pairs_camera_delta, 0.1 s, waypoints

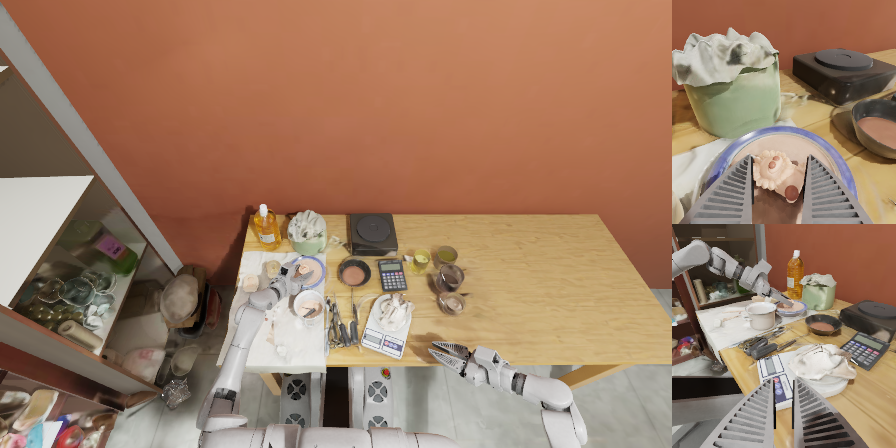R 326 412 1042, -71 -10 69, 59 -62 51, 19. L -134 199 1366, 39 -23 89, 89 35 -30, 59. Camera 1241, 0 -64 -77

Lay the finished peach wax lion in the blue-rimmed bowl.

R: position x=-1 y=+1 z=+1 rotation rx=-0.1 ry=+0.1 rz=-0.2 grip=+1 | L: position x=+0 y=+0 z=+1 rotation rx=+0.1 ry=-0.4 rz=+0.3 grip=+19
